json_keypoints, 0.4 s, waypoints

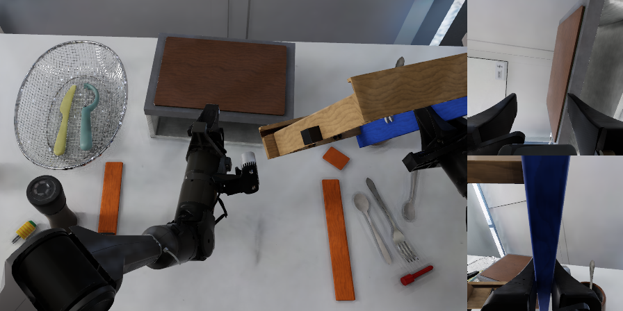R 405 -271 301, 91 42 2, 41 -89 -20, 12. L 460 33 153, 99 -13 -7, -8 -12 -99, 61. Camera 5 7 861, 49 -1 -87, 2 -100 3
{"right": {"points": [295.7, -321.7, 298.3, 398.1, -257.2, 304.1, 411.3, -285.6, 297.6]}, "left": {"points": [340.9, 48.0, 161.0, 456.3, 27.7, 112.9, 463.0, 37.4, 192.9]}}

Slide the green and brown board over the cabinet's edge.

{"right": {"points": [295.4, -330.6, 314.4, 401.9, -276.0, 327.7, 409.8, -293.8, 323.1]}, "left": {"points": [351.0, 33.4, 131.8, 465.3, 19.7, 78.9, 474.2, 23.5, 159.8]}}
